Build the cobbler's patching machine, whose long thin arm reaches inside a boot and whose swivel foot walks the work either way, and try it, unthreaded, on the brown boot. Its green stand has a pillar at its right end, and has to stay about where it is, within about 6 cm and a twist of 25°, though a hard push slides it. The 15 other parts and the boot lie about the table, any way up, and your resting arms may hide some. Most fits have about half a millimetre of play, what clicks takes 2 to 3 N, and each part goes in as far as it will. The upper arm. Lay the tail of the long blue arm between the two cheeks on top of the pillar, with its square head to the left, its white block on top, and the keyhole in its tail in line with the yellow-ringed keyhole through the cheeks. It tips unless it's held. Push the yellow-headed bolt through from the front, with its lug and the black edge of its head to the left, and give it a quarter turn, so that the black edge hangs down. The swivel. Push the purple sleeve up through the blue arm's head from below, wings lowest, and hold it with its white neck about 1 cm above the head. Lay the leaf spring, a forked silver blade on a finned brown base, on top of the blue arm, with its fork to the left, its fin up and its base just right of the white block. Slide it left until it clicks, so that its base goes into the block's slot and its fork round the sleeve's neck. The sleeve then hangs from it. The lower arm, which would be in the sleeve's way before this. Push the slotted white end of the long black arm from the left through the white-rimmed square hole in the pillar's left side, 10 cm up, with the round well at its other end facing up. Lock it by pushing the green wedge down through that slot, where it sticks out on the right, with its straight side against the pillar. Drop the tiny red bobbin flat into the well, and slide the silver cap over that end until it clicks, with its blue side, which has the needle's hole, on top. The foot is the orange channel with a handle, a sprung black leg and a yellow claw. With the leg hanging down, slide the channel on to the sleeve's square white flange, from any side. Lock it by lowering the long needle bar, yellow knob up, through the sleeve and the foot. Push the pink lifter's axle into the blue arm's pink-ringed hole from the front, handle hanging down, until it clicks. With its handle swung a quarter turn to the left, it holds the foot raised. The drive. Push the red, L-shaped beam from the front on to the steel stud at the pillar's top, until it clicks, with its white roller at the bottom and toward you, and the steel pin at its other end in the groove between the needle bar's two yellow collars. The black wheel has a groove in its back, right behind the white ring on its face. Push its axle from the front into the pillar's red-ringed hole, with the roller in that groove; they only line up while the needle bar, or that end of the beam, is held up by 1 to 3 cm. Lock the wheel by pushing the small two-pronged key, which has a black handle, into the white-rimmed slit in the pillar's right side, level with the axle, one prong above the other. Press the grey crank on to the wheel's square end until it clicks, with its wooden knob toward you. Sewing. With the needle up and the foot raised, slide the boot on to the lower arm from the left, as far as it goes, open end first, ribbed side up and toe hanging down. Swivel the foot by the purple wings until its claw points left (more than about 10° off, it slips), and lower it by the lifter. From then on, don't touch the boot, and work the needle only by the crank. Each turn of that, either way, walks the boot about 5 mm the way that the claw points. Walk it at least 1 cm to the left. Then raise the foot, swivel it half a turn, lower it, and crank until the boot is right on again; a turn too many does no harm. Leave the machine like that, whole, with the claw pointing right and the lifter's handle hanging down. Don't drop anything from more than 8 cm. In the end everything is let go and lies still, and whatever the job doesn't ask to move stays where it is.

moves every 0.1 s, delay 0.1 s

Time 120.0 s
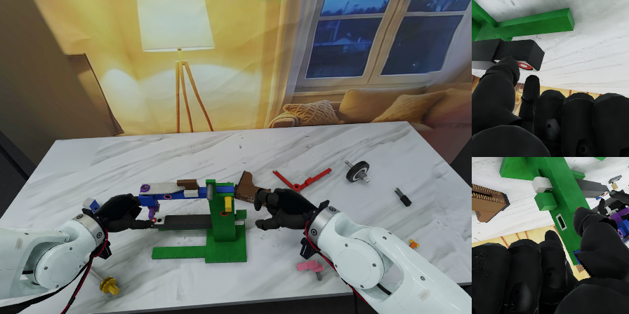C544 R511629337410544499504506400027e600606239 L443647346578563507487504599016e385553271

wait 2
L499500500500500500507
L498501499500500500507
L496501499500500500514
L493502499500500500512
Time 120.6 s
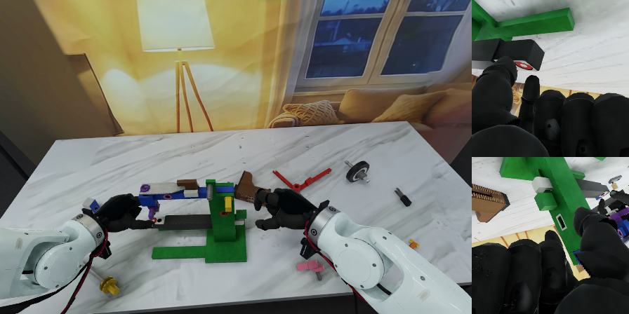C544 R511629337410544499504506400027e600606239 L442647346578563507487504599021e384552271

L489495499500500501506
L487488498
L488484499
L489485499
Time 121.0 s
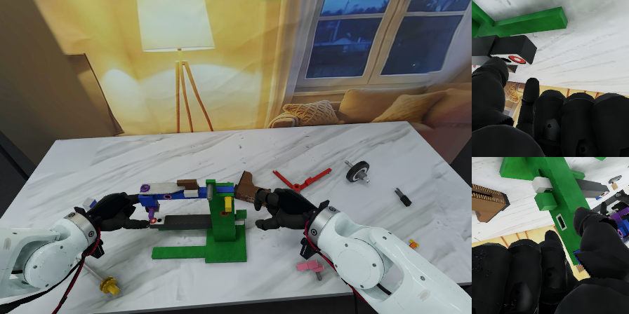C544 R511629337410544499504506400027e600606239 L439645346577563507487504599029e383551268

L493491500
L497497500
hold
hold
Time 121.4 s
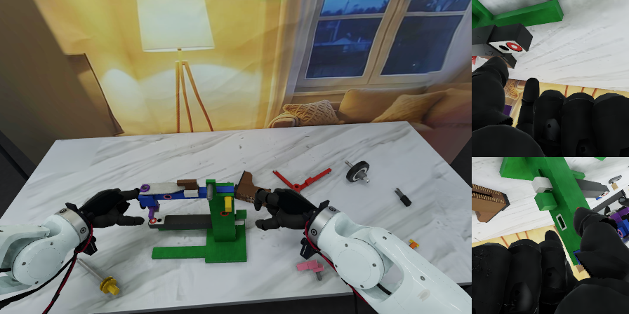C544 R511629337410544499504506400027e600606238 L436642345577563507487504599029e380549264

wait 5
R515504498499504499505 L489491501501501503513
R529507496499507497505 L478483502501501506513
R525507496499506497500 L480483504501500505507
R525507495500506497500 L482483505502501507500
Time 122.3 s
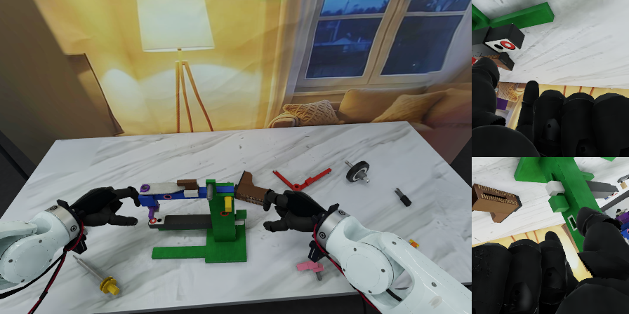C544 R518631337411546504498506400031e603604235 L432639345574567506489503599040e379547260

R531508495500507497500 L480483504502503511500
R537512494499509496500 L476480507503502512500
R523507496499505498500 L486485506503501507500
R522507495499505498500 L486486506503501507500
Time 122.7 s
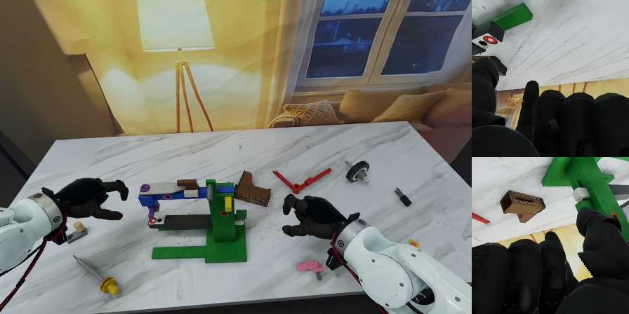C544 R530634335414550513488506401031e607599228 L423632346563577505492500600040e376544252

R530507495500507497500 L481485504502502511500
R536511494499509496500 L476480506503502512500e493505475
R522507496499505498500 L486485506502501506500e495506483
R522507496500505498500 L487487507502500506500
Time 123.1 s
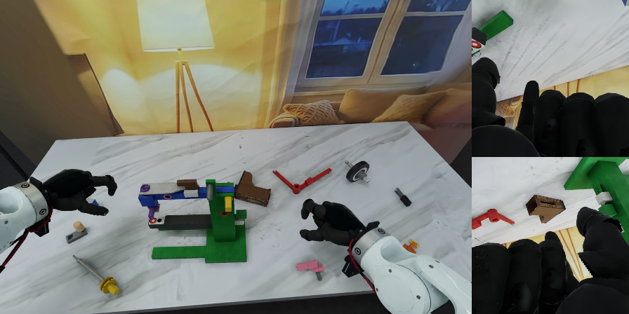C544 R540637334417552521479506402031e609596224 L417628346552585504496498600040e374544246

R530508495500507497500 L483489506502502511500
R537512494499509496500 L480485508503502512500
R523507496499506498500 L488489506503501506500
R523507496499506498500 L489493506503502507500
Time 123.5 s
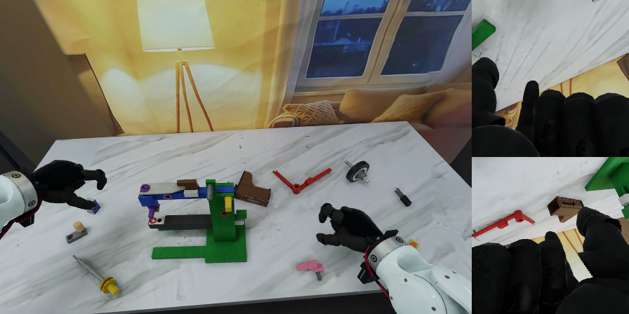C544 R552640333422555529470507405031e611592219 L410624348540592505499495600040e374545242

R530508496500507497500 L484496506502503511500
R537511494499509496500 L481496509502502512500
R523508496499506497500 L489497506501501507500
R523507496499505498500 L490501507501501508500
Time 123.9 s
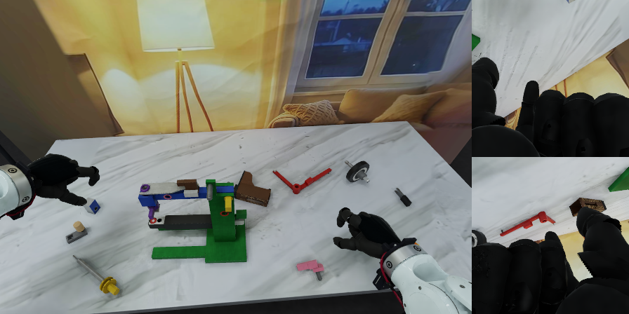C544 R562642332427558536462508408031e611590215 L405623350528596505503494600040e374545242

R530508496500507497500 L486505509502503511500
R537511494499509497500 L484507510502503513500
R523507496499506498500 L490505505501501508500
R523507496500506498500 L492509506501502508500
